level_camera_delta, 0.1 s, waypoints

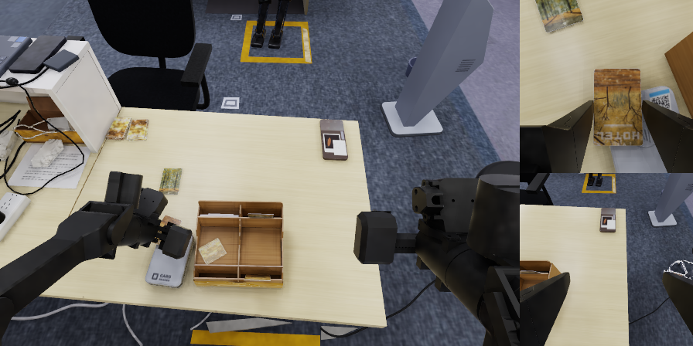R 213 392 195, 2 65 76, 100 -1 -2, 86. L -228 647 288, 15 90 40, 93 0 -36, 43. Camera 696, 0 82 57, 100 0 0

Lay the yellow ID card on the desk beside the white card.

R500500500500500500500 L495500520500486500494
